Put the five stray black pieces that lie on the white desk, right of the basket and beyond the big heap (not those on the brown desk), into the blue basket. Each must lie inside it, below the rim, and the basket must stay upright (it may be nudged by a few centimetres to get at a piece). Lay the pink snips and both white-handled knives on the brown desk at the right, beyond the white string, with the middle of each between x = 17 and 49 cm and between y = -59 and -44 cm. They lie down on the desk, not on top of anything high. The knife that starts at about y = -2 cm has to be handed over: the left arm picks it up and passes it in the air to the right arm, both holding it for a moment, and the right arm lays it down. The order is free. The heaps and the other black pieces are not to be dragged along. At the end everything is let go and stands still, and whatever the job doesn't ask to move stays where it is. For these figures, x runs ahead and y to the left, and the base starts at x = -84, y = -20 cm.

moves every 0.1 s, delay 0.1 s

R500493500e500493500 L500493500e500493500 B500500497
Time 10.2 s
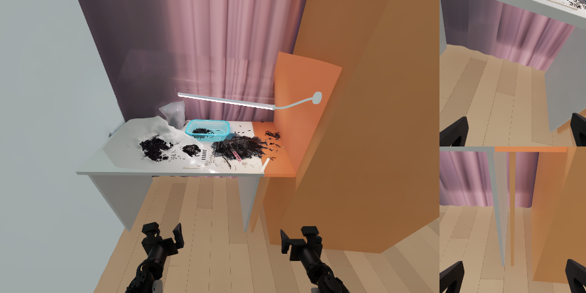C537 R574665325498537593600499502090e570651166 L451663326500537593595472511089e475651169 E500536

R502485500e501486500 L501486501e499487500
R502479500e501480500 L501480501e499481500
R501477500e501478500 L501477501e499479500
R501477499e501478500 L501476501e499478500
R500477499e500477499 L501477501e499478500
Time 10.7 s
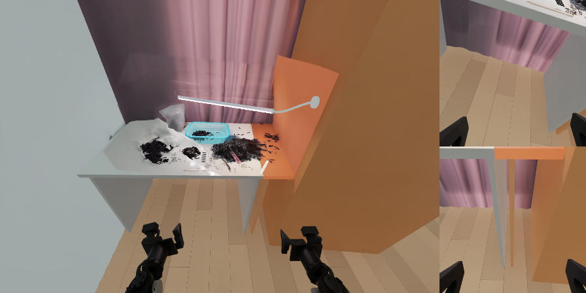C537 R578655328499537593600499502090e574643169 L455654329500537593595472511089e479643173 E500536

R500478500e500477500 L501477501e499478500
R501477500e500478500 L501477500e499478500
R501477500e500478500 L501477500e499478500
R500478500e501477500 L501477501e499478500
R500478500e501477500 L501477501e499478500
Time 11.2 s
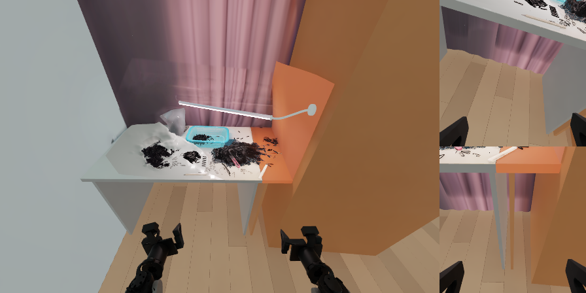C537 R580658325500537593600499500090e574646166 L457657328501537593596472509089e479645171 E500536

R500478500e500477500 L501477501e499478500
R501478500e500477500 L501477501e499478500
R501477500e500477500 L501477501e499478500
R500477500e500478500 L501476500e499478500
R500478499e500478499 L500477500e500478500
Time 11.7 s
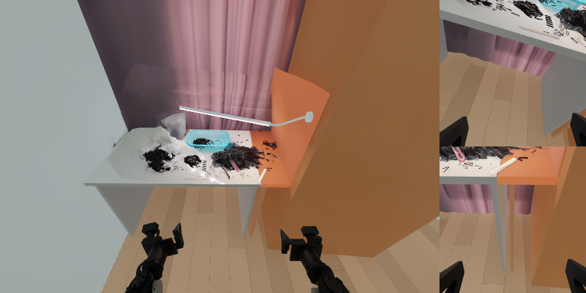C536 R576657327498537593600499502090e572645168 L453656328500537593595472511089e477645171 E500536

R500479499e501477499 L500478500e500478500
R501478500e501477500 L501477500e500477500
R501477500e500477500 L501477500e500477500
R500477500e500477500 L500477500e500478500
R500478500e500478500 L500477500e500478500
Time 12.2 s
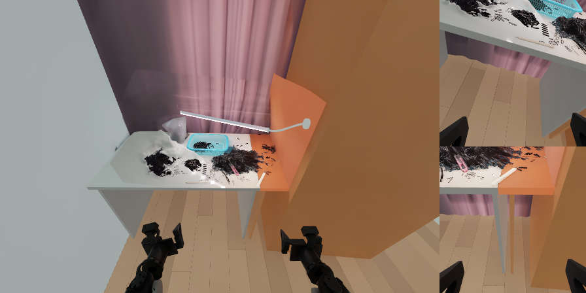C537 R575660321499537593600499501090e570648162 L452658322500537593595472511089e475648166 E500536

R501478500e501478500 L500477500e500478500
R501482500e501482500 L500482500e500482500
R500489500e500488500 L501489500e500489500
R500496499e500493499 L501495500e500494500
Re500495499 Le499495500
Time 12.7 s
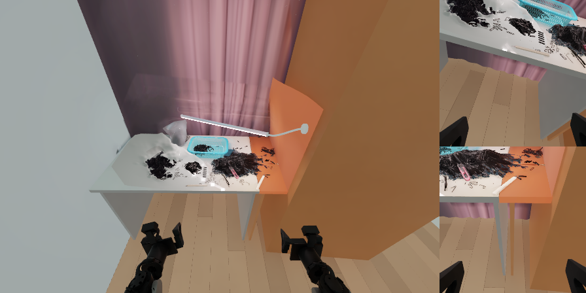C536 R575654327499537593600499502090e571643168 L452653328500536593595472510089e476643172 E499537

Re500495500 Le499496500
Re500496500 Le500496500
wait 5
E371610
E371610
E408563
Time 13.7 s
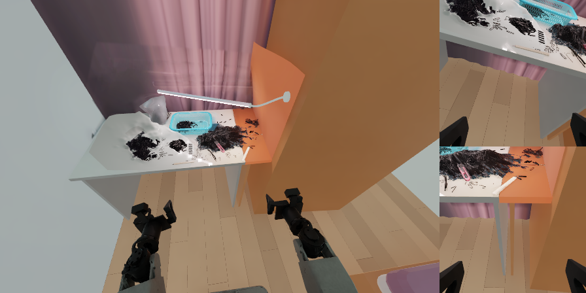C545 R562656335487537592599499514090e578645177 L440655321489536592593472522089e483645169 E487549

E473511
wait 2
B504502500
B509505500
B513507500
B516509500
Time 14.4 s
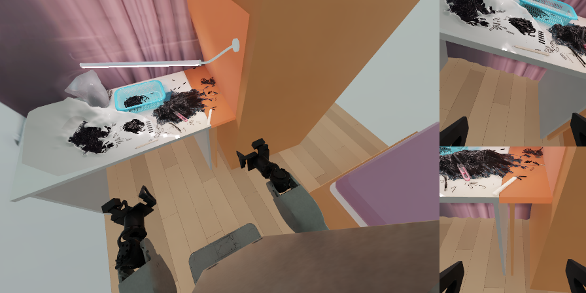C558 R530653342459537584590499544090e594642197 L418652291461536584582472550089e506642159 E474558

B517510500
B517510500
B517510500
B517510500
B516510500
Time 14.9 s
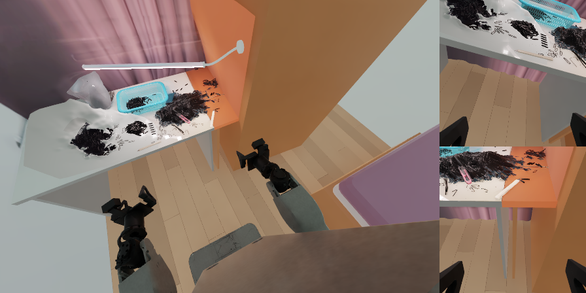C560 R529655341459537583589499545090e594644195 L418654289460536584582472551089e507644158 E474558

B516510500
B516510500
B517510500
B517510500
B517510500
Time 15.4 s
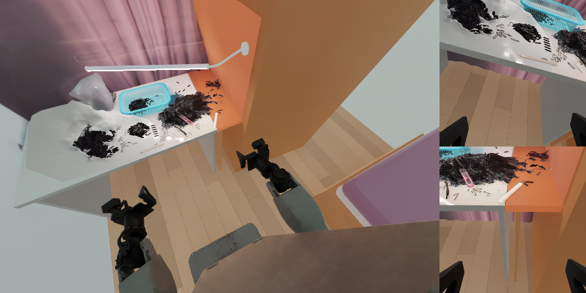C559 R531653341460537584590499544090e594642195 L419652291461536585582472550089e506642158 E474558

B517510500
B517510500
B517510500
B517510500
B517510500
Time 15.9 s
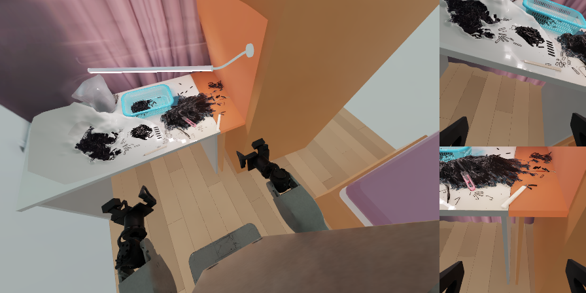C559 R531650342460537584590499544090e595639196 L420649292461536585582472550089e507639160 E474558

B517510500
B517510500
B517510499
B517510499
B517510500
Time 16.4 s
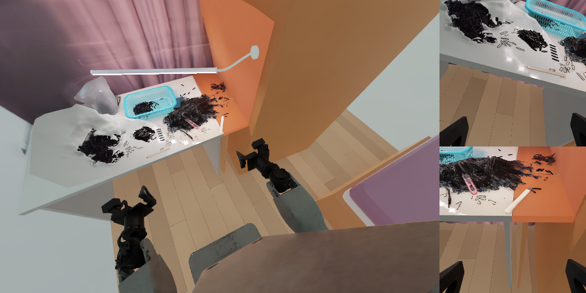C559 R531651341459537584590499544090e595640196 L419650290461536584582472550089e507640159 E474558

B517510500
B517510500
B517510500
B517510500
B517510500
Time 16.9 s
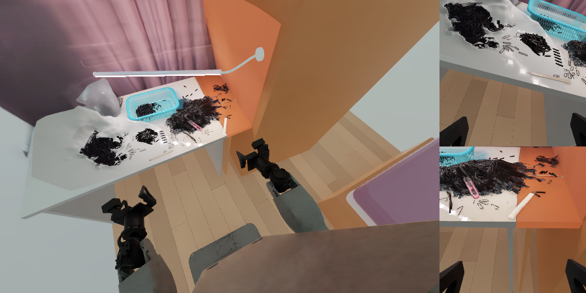C558 R529654343458537583589499545090e594643198 L418653292460536584581472551089e507643161 E474558

B517510500
B517510500
B516510500
B516510500
B516510500
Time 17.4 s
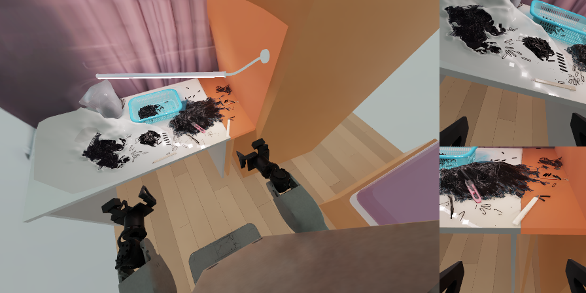C559 R527650341459537583589499545090e592639196 L416649290460536584582472551089e505639158 E474558

B517510500
B517510500
B517510500
B517510500
B517510500
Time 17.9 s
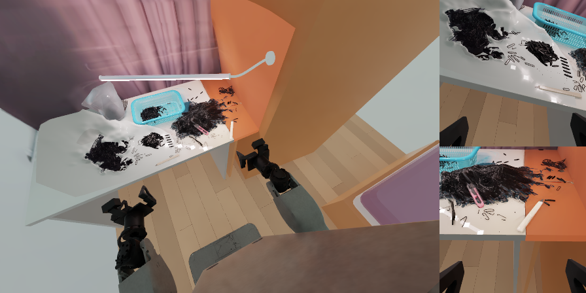C558 R528651343458537583589499545090e594640198 L417650291460536584581472551089e506640160 E474558

B517510500
B517510500
B517510500
B517510500
B517510500
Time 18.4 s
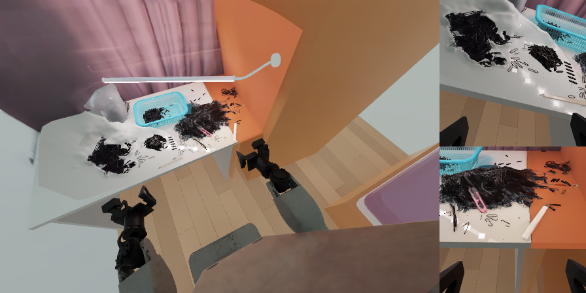C559 R530652341458537583589499545090e596641196 L419651288459536584581472551089e509641158 E474558

B517510500
B517510500
B517510500
B517510500
B517510500
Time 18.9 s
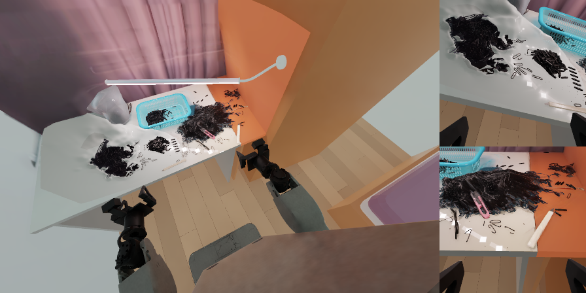C559 R528651343459537584590499544090e592640198 L417650293461536584582472550089e504640161 E474558

B517510499
B517510500
B517510500
B517510500
B517510500
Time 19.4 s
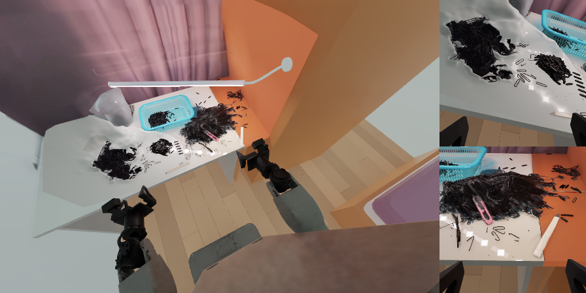C559 R528653339458537583589499546090e595642195 L417652286459536584581472552089e508641156 E474558

B516510500
B516510500
B516510500
B517510500
B517510500
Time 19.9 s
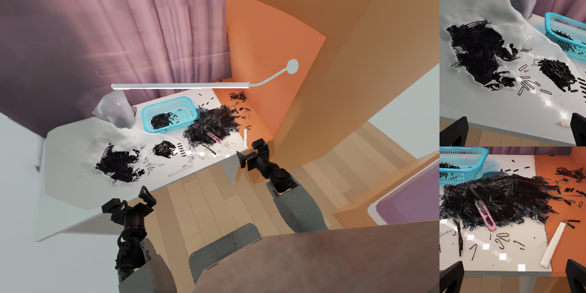C559 R530651343459537583589499545090e595640198 L419650291460536584582472551089e508640160 E474558

B517510500
B517510500
B517510499
B517510500
B517510500
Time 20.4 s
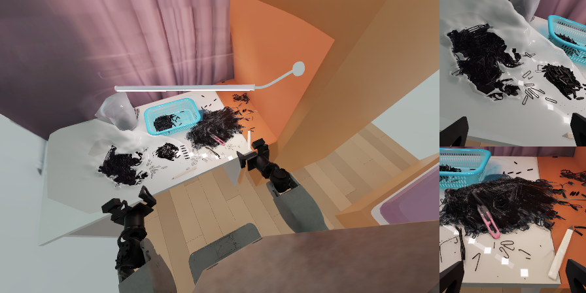C559 R532652339459537583590499545090e596641193 L420651287460536584582472551089e509641156 E474558

B517510500
B517510500
B517510500
B517510500
B517510500
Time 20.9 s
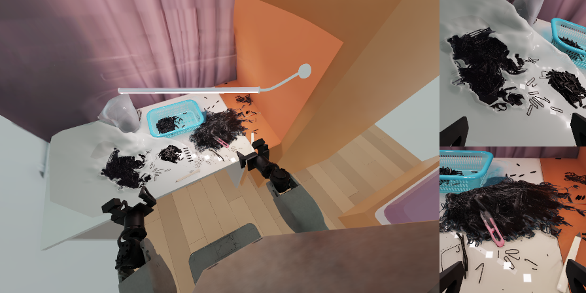C559 R531653340459537583589499545090e596642195 L420652289460536584582472551089e509642158 E474558

B517510500
B517510500
B517510500
B517510500
B517510500
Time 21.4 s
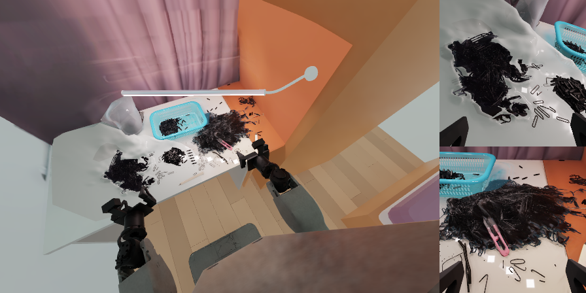C558 R527652341459537583590499544090e592641195 L416651289460536584582472551089e504640158 E474558

B517510500
B517510500
B516510500
B516510500
B517510500
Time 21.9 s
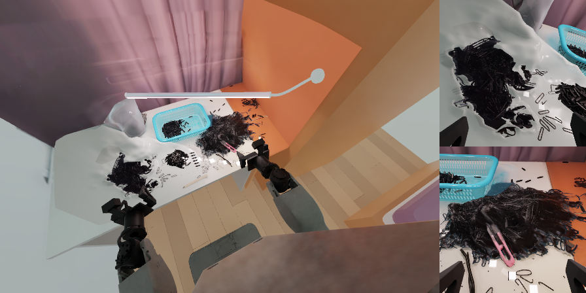C559 R530651343458537583589499546090e596640199 L419650290459536584581472552089e509639160 E474558

B517510500
B517510500
B517510500
B517510500
B517510500
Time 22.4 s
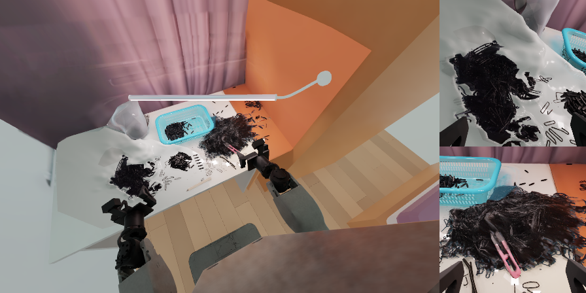C558 R530650347458537583589499546090e596639202 L419649294459536584581472552089e509639164 E474558

B517510500
B517510499
B517510500
B517510500
B517510500
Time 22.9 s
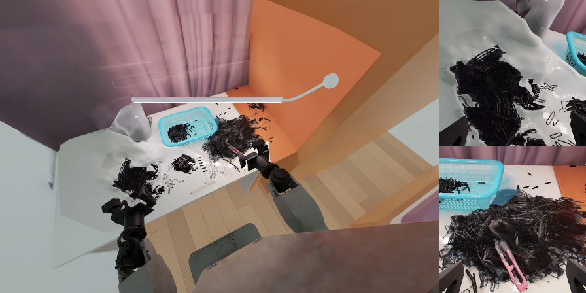C559 R526652344458537583589499545090e593641199 L416651291459536584581472551089e505641161 E474558

B517510500
B517510500
B517510500
B516510500
B516510500
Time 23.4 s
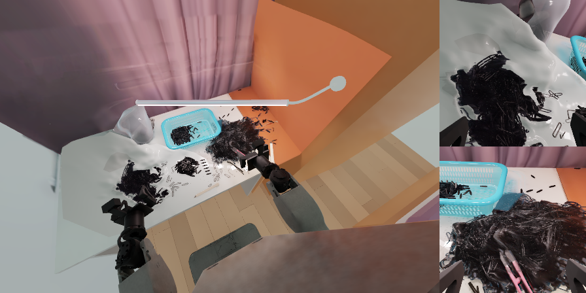C559 R530652341459537584590499544090e594641195 L418651290461536584582472550089e506641158 E474558

B516510500
B517510500
B517510500
B513508500
B508505500
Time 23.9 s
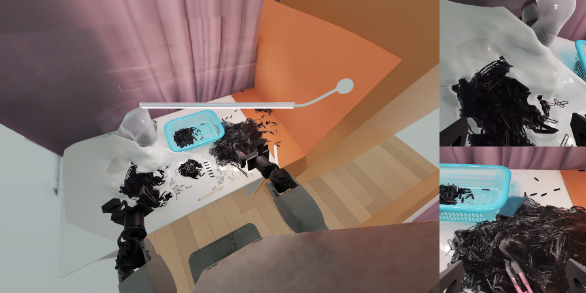C559 R530651346459537584590499544090e594640200 L418650295461536584582472550089e507639163 E474558

B504503500
hold
hold
hold
R501498498500496499460 L508501502499506502460
R502497495500491497460 L516502503499512504460
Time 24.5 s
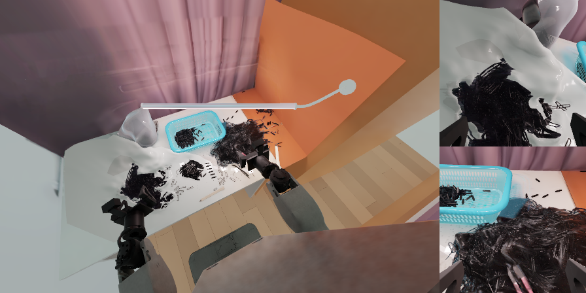C559 R531653339456537581588499548064e602641197 L423652289464536586584473547065e505641154 E474558

R505497492500486495469 L526505503497519507460e452496459
R507496490501483493489 L531507502496523510480e443494456
R506496488501481493500 L537508504496527511500e437493459
R504498493501488495500 L530507503497522508500e451493471
R505497493501488495500 L531508502496523509500e450493475
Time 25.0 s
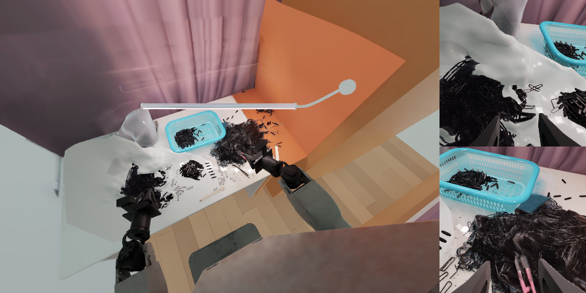C559 R534652335440542568572491569042e620637204 L437654291489537592597485517034e487640143 E474558

R503497489500484495500 L533508502496525510500
R504496487500481494500 L534507504496526510500
R509496491501482492500 L534507504496526511500
R506495488501480493500 L533505506497526511500
R505495488501480493500 L532504506498526511500
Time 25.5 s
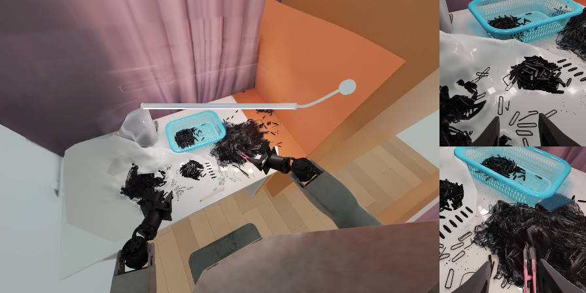C559 R535651328426549545544486589042e638629215 L457659292524544587596500473034e462638139 E474558

R506496489501481493500 L531505506498526510500
R506496489501481494500 L529504507498525510500
R506496489501481494500 L529504508498525511500
R507497489501481493500 L529503508498525511500
R506497489501481493500 L527502508498524510500
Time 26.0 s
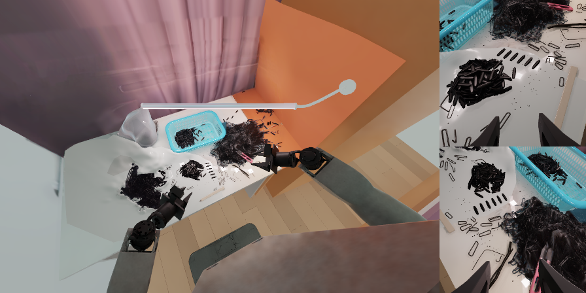C559 R537650321420557519510482598042e652619229 L476664294552554566573511433034e440636149 E474558

R504497495501489495500 L513499508499514506500
R504497495501489496500 L512499508500514506500
R502497495500492498500 L511501504500511505500
R504497494500488496500 L518502504499515505500
R502496497501492497500 L510500506500510505500
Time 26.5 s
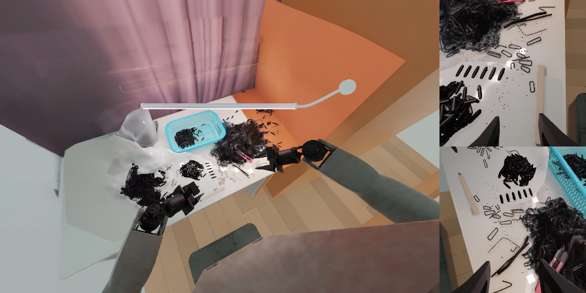C559 R539650318422562504491482598042e658611239 L485666295561560551554515417034e430637160 E474558

R502496497501492497500 L512510506500509504500
R502497496500491497500 L510520507500507504500
R502497495500491497500 L511525504499505502500
R502496499501493498500 L507518505
R501497498501495499500 L502511504
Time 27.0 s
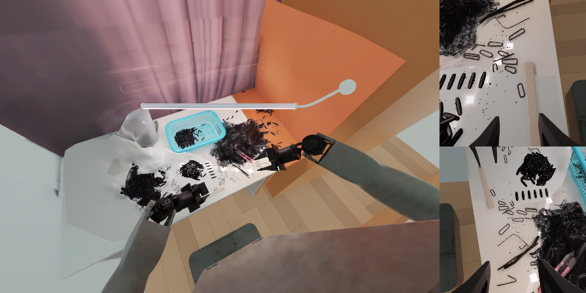C559 R540648316425565495477482596042e661607245 L489675297563564545546516413034e429638166 E474558

R501499498500497499500 L501507503
L502503502
hold
L501498501
L500498501
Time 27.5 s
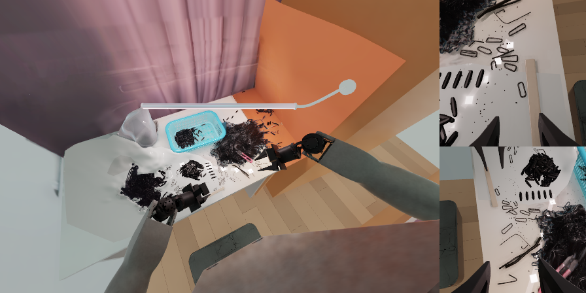C559 R540649316425566493476482595042e661606246 L489677297563564545546516413034e430639167 E474558

L500498501
L500498501
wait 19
L501500497
L502501495
L502502492499499500500
L502503490
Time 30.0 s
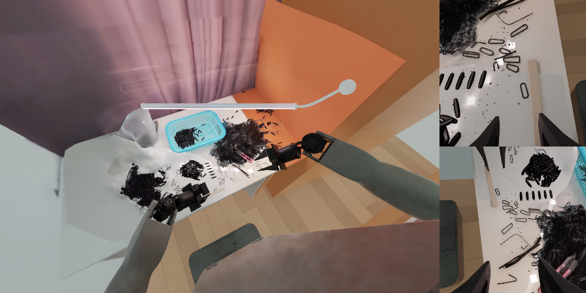C559 R540649316425566493475482595042e661606246 L490678297563563546546517413034e431639166 E474558

L503503489
L501502492499499500500
L500503495
L499505497
L499505498
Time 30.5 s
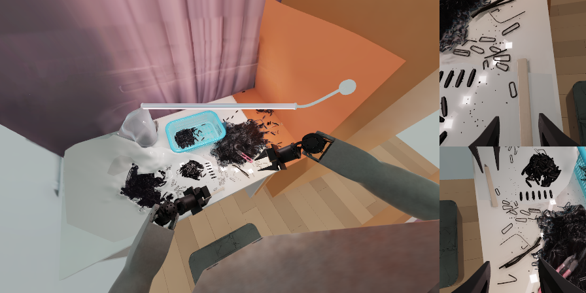C559 R540649316425566493475482595042e661606246 L491678295563563546547517413034e431638164 E474558

L500505498
L500505498
L500505497
L501504497
L501505497
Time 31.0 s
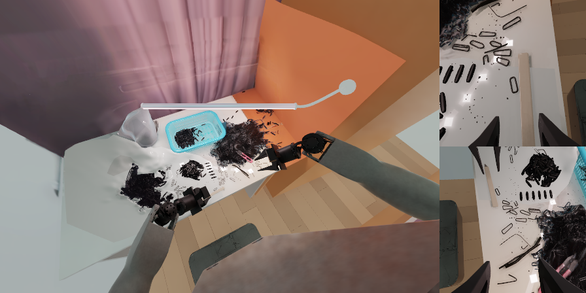C559 R540649316425566493475482595042e661606246 L490681295562563546547517413034e431638164 E474558

L501505498
L501504498
L501504498
L501504498
L501505498
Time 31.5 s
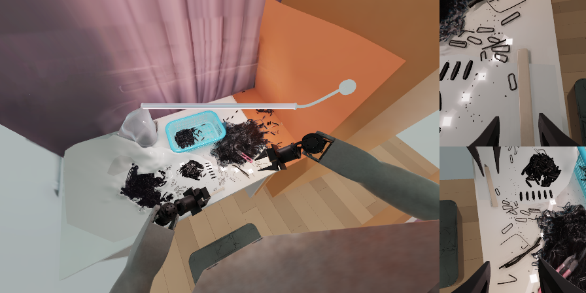C559 R540649316425566493475482595042e661606246 L490683295562563546547517413034e432639164 E474558

L502504498
L502504498
L502504498
L501504498
L501505497
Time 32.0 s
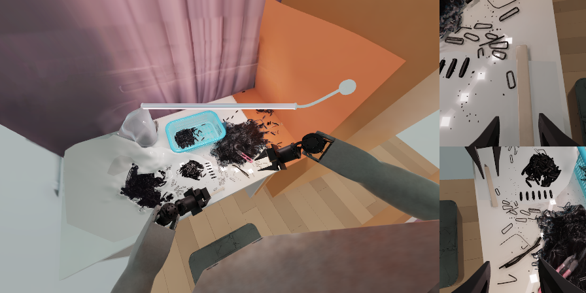C559 R540649316425566493475482595042e661606246 L490684295562563546547517413034e432639164 E474558

L500504497
L500500500500500500500
hold
hold
hold
L500502499500500500474
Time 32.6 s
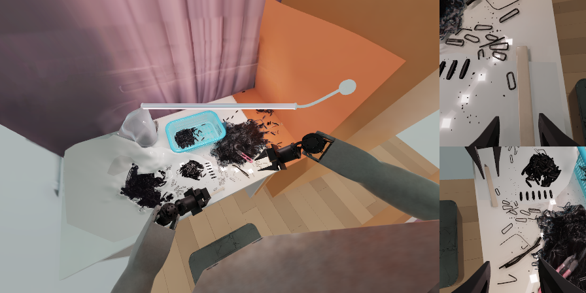C559 R540649316425566493475482595042e661606246 L490684295563563546546518413034e432639164 E474558

L500503499500500500474
L499502499499500500486
hold
hold
hold
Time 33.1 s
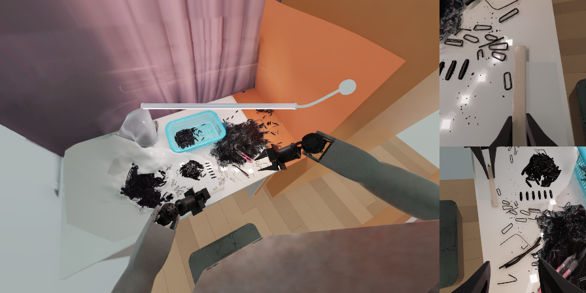C559 R540649316425566493475482595042e661607246 L490685295563562546546518413011e432639164 E474558

L499501499499500500504
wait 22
R498500497 L500493499
R495501494 L500486499
R488504489 L502469500
R483504487 L503454502
R474502488 L515441512507508501500
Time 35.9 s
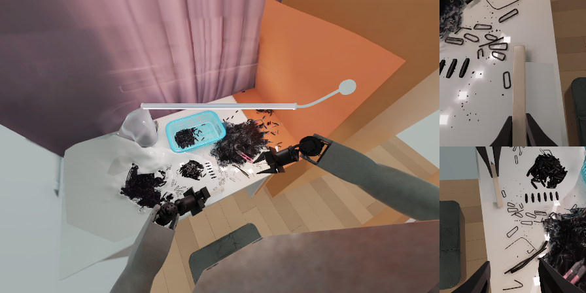C559 R537651311426566491474483595042e660608247 L490678294562565545547516413011e431639167 E474558

R468500492 L527438520511514503500
R470497497 L526446525513514504500
R476495501 L523454524513512502500
R484496502 L518468516510509501500
R488497501 L515477510506507501500
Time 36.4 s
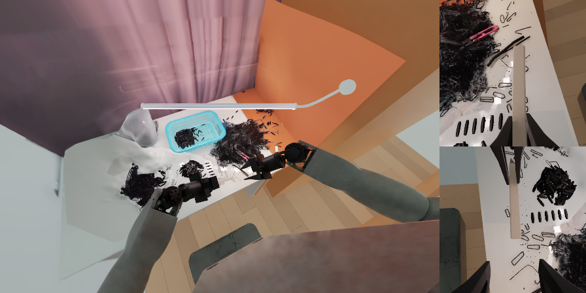C559 R524652308425566492474483595042e654615249 L500659302567562541528531409011e428639177 E474558

R494498501 L509484505504505500500
R497498501 L505487503503503499500
R499498501 L503490502503501499500
R499498502 L503491500
R499498501 L504491499
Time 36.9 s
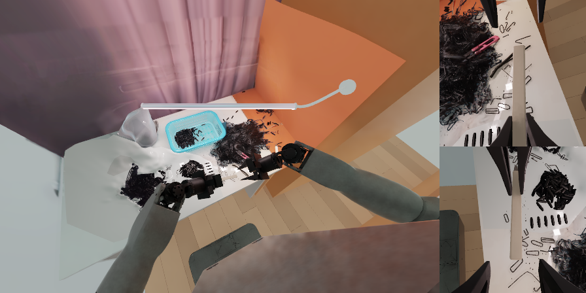C559 R523653307425566492474483595042e653616250 L502657303568562540525532409011e428639180 E474558

R499498501 L503492500
R500498501 L502493500
L501495500
L501497500
L501498500
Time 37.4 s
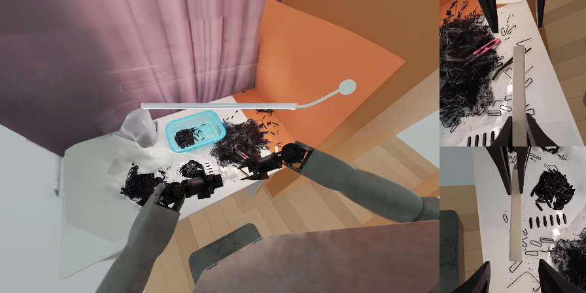C559 R523652307425566492475483595042e652617250 L502656303568561541524534409011e428639180 E474558

L500498500
L500498500
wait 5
R491504499
R484508499
R480508499
R482508501
R487505502
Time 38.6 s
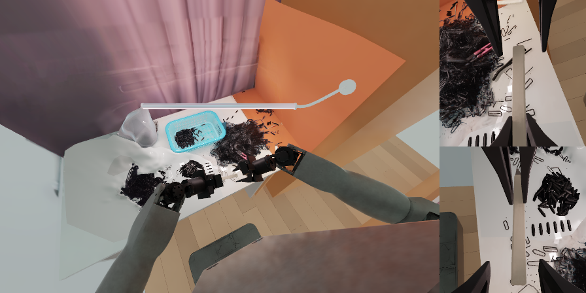C559 R516656307425566492474482595042e648621251 L502656303568561541524534409011e428639180 E474558

R491503502
R496501501
hold
hold
hold
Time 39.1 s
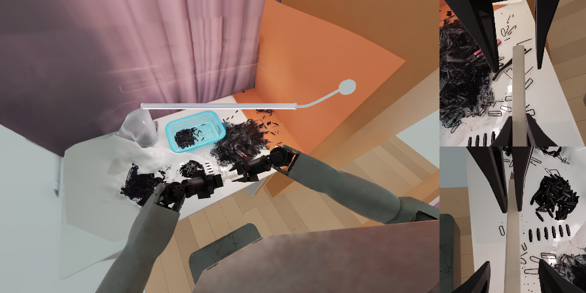C559 R514657307425566492475482595042e646623251 L502656303568561541524534409011e428639180 E474558

R500499500500500500465
R499498500500500500465
R499498501500500500480
R499498501500500500495
R500498500500500500495
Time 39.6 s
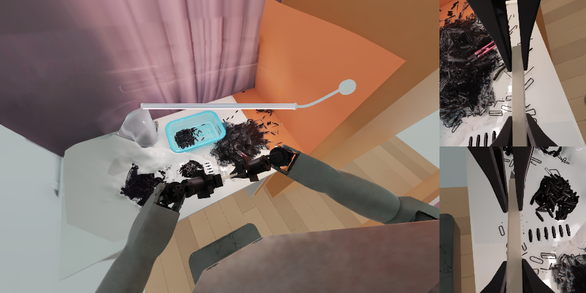C559 R514657307425566492475482595013e646623252 L502656304568561541525534409011e428639180 E474558

R500498500500500500495
hold
L500500500499500500529
R499499500 L500501499499500500529
L497495497500500500519
L494488494
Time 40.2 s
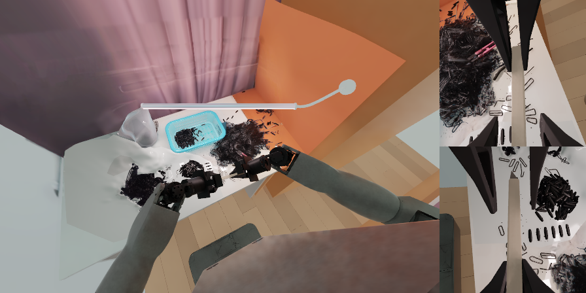C559 R514657307425566493475482595013e645623252 L502654303568560541525535409038e426638178 E474558

L485478490500497499500
L476474486499493499500
R504499505499503501490 L473485487500487497500
R504499505499503501490 L483498491500489497500
R506499508500505501490 L485507489498487495500
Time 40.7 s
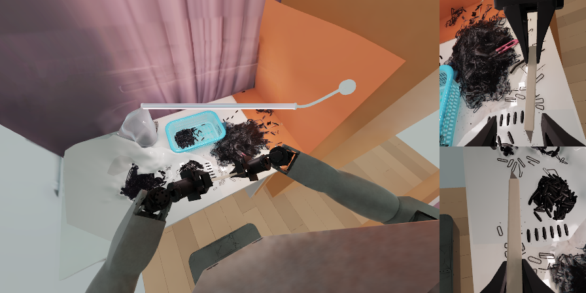C559 R515656310424565495478481596013e646623250 L491646300563556553540535415038e425636169 E474558

R504500503499503500490 L489504492498490496500
R511502511498509502490 L483502494500486496500
R509500511499508502490 L489502495500490496500
R515502516498511502490 L483503493500486495500
R509503504497506501490 L491503493499490496500
